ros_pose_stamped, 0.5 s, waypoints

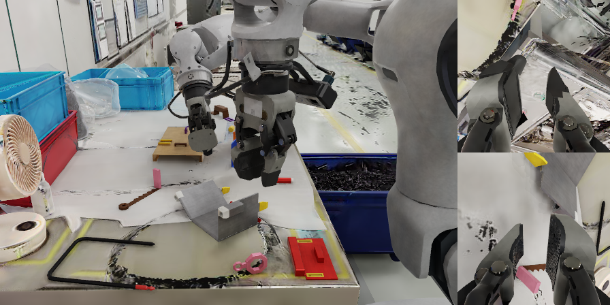R 480 1 85, -17 66 -73, 19 75 63, 19. L 393 321 177, -1 1 -100, -61 80 1, 15. Camera 447 791 400, -2 -93 -38, -100 2 0
right_pose: {position: {x: 0.4798, y: 0.0009, z: 0.0850}, orientation: {x: -0.060, y: -0.929, z: -0.346, w: 0.114}}
right_gripper: {position: 0.0188}
left_pose: {position: {x: 0.3927, y: 0.3207, z: 0.1767}, orientation: {x: 0.319, y: -0.948, z: -0.005, w: 0.004}}
left_gripper: {position: 0.0147}

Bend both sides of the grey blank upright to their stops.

right_pose: {position: {x: 0.4787, y: 0.0153, z: 0.0612}, orientation: {x: -0.162, y: -0.850, z: -0.490, w: 0.107}}
right_gripper: {position: 0.0192}
left_pose: {position: {x: 0.3927, y: 0.3208, z: 0.1765}, orientation: {x: 0.319, y: -0.948, z: -0.004, w: 0.004}}
left_gripper: {position: 0.0152}
